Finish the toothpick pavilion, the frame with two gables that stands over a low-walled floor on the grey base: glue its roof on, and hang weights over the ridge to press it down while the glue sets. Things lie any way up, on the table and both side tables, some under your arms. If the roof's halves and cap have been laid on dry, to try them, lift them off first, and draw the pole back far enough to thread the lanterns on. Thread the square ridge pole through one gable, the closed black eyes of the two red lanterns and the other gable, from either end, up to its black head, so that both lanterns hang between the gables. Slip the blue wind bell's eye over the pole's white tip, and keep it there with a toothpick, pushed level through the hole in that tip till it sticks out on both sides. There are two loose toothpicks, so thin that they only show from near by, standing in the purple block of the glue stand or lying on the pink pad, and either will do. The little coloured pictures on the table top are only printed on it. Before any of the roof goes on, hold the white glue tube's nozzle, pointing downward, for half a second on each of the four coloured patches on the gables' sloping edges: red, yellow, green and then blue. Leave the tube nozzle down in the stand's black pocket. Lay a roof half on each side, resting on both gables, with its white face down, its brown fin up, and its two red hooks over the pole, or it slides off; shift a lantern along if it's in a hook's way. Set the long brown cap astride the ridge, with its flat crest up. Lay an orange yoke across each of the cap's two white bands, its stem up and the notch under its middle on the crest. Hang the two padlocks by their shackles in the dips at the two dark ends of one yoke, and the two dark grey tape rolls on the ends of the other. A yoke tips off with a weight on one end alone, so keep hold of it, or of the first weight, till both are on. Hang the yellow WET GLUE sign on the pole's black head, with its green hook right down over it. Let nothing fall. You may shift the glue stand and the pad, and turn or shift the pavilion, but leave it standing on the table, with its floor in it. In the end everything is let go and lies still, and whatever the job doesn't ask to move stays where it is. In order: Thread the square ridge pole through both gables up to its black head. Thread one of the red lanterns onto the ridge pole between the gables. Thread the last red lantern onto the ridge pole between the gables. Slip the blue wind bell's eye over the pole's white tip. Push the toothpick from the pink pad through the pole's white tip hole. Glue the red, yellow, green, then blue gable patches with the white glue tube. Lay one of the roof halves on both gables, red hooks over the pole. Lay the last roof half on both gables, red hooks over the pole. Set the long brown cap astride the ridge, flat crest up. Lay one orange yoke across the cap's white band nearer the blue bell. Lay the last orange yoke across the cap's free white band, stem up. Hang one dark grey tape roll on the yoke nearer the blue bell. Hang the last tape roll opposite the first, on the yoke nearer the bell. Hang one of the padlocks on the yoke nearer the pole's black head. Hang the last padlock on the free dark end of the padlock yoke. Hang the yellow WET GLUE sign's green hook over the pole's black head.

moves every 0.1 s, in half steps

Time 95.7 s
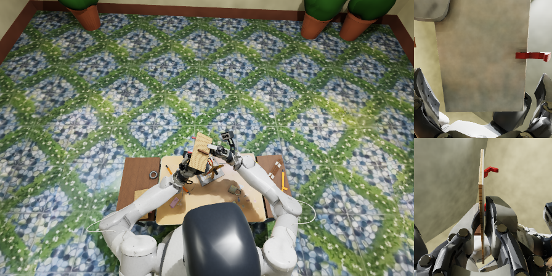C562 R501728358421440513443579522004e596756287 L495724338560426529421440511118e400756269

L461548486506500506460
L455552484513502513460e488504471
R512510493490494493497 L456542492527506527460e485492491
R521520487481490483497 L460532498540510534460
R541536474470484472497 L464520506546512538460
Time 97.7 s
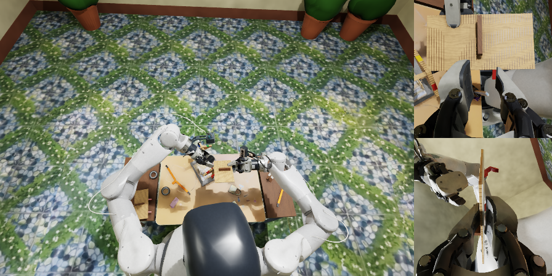C562 R527753341400507498507583444004e623737271 L511739336578551463499443418026e410721303

L510500499506504506500e502466508
hold
L498504502
hold
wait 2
L512510495
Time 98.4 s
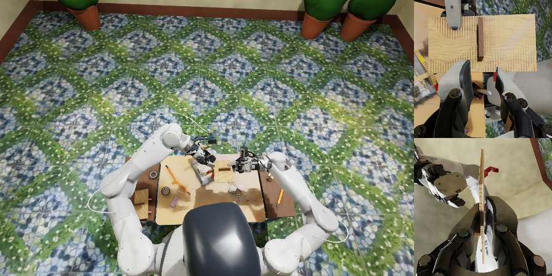C562 R527753341400507498507583444004e623737271 L512739337576553464499445417026e410717304

L524516493
L533524488502498500500
L537526486e508498504
L531524484e508494506
L521520489
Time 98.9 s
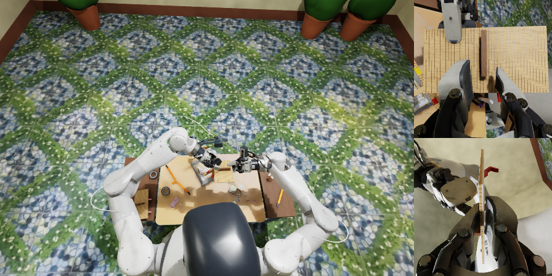C562 R527753341400507498507583444004e623737271 L520744334577553465500445416026e412717305

L512510495500500500473
L504504498500500500473
L500502498500500500485
L500502498500500500494
L500502498500500500494
L500502498500500500494
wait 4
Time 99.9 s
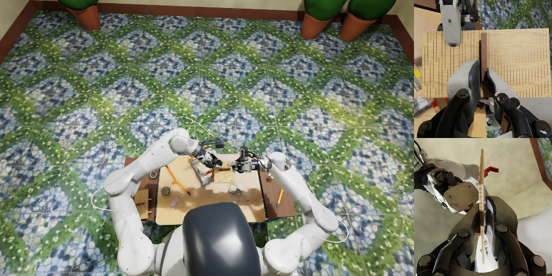C562 R527753341400507498507583444004e623737271 L521745334577553465500446416006e413717305

R500500500500500500521
R500500500500500500521
R500500500500500500516
hold
hold
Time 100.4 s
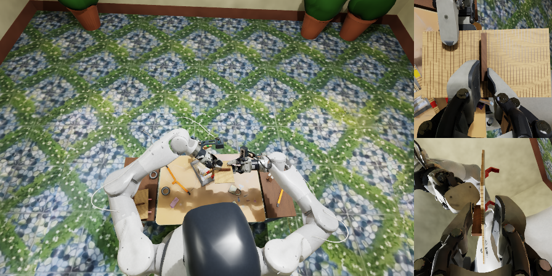C562 R527753341400507498507583444024e623737271 L521745334577553465500445416006e413717305

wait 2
R522498501
R546496502
R575510512503504488500
R587522519505506478500
R600546535510512459500 L499512516505498512494
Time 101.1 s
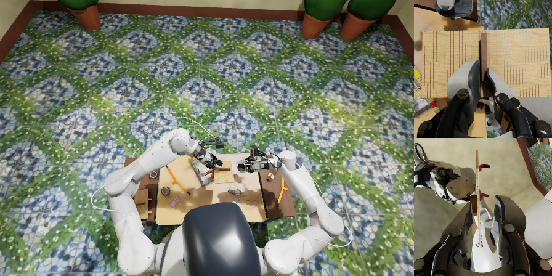C562 R540754342401515499513583446024e625734268 L521745334577553465500445416006e413717305

R609566544515516445500 L498522532511494521494
R613570548517516439500 L495534556518488535494
R613570548517516439500 L492546573523484547494
R609570544517516439500 L492550581525484551494e559442525
R608572538517516439500e507496486 L492550579527484551494e571442522
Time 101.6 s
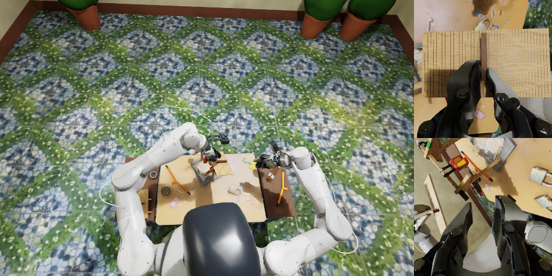C562 R568773354424563517550573453024e628728265 L519755348557580483524463410006e422709310

R600574527515516439500e509502479 L488552583527484555494
R589576517513516441500 L488552581525484553494
R582582500511516439500 L492554571522484545494
R575586488511516437500 L491556561518486539494
R565594470509514437500 L496548532509494522494
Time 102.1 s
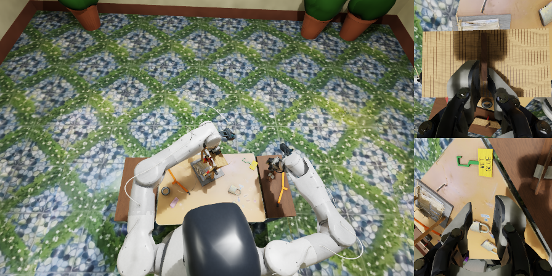C562 R595795358480590538578538450024e631728260 L516770368517598508546499411006e444702313

R556598459507514440500 L499536510504498506494
R547594451505514446500 L496520502e504490500
R541588452503514450500 L498510500e506482500
R526564465500510464500 L496500504
R521538477501504474500
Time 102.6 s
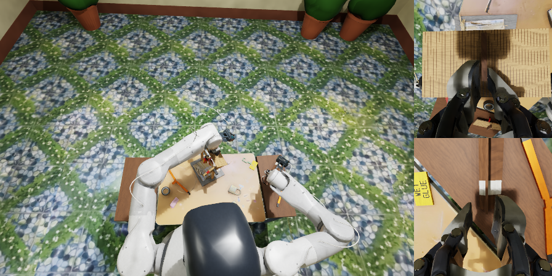C562 R606814350523588543580508441024e630727261 L515774369516598510546501411006e446701313

R518512493501500484500
R506508494
hold
hold
hold
L500506500
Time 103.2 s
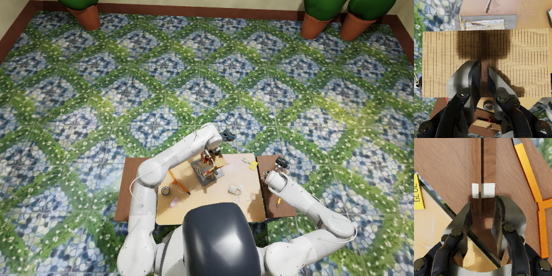C562 R608815349526587542581504441024e630725263 L516774369516598510546501411006e446701313

L500512498
L498512498
L498514498500502502494
L498514498
L498514498
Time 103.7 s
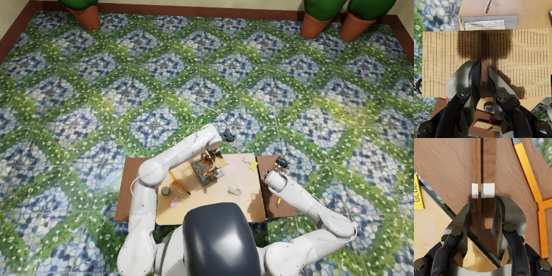C562 R608815349526587542581504441024e630725263 L516776368516598510546502411006e446702313

L498514500e504494500
L498516500e506494500
L496510502
L496510502
L500512500
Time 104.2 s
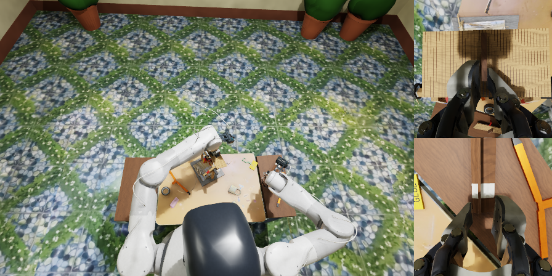C562 R608815349527587542581504441024e630725263 L516779368516598510546502411006e447702313

L498510500
L498506500
hold
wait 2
L498502500500500500514
L498502500500500500514
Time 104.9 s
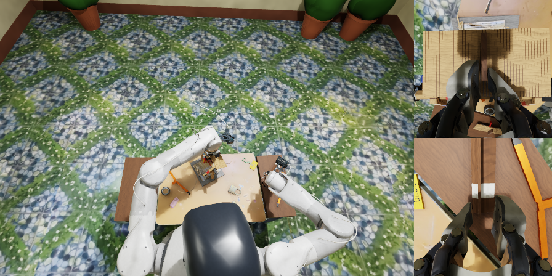C562 R608815349527587542581504441024e630725263 L516780368516598510546502411012e447702313

L500500500500500500511
hold
hold
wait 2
L496478498
L492456494
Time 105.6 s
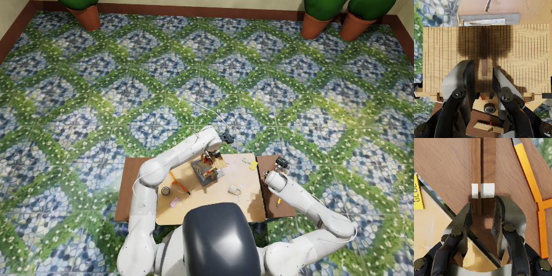C562 R608815349527587542581504441024e630725263 L515780368515598510545502411018e447702313

L477450487500502496507
L463458480502504494507
L426492462503506490505
L403516445503508486500
L382534432501510488500
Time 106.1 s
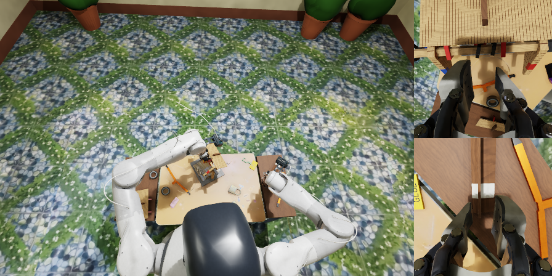C562 R608815349527587542581504441024e630725263 L501774362523597512542501409025e425696310

L384536428501510486500
L384536428501510484500
L384538430501510486500e369534411
L384540428501510486500e382538400
L390540430501508482500
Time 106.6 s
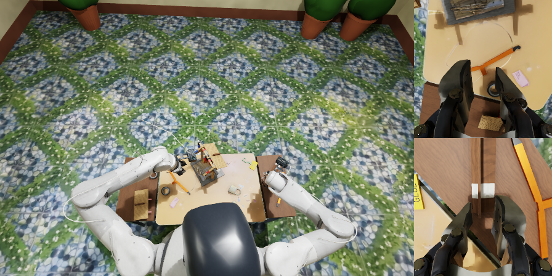C562 R608815349527587542581504441024e630725263 L469783345538592512532499405025e389702288

L388542432503508484500
L386548432501508486500
L388550432501508486500
L386552436501506486500
L388556434499506486500
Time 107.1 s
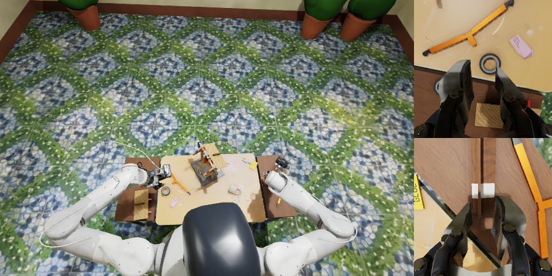C562 R608815349527587542581504441024e630725263 L444793330550586512523500403025e375705263

L384558436499504486500
L384560436499504486500
L384562438501504486500
L384562438501504488500
L382564438499506488500
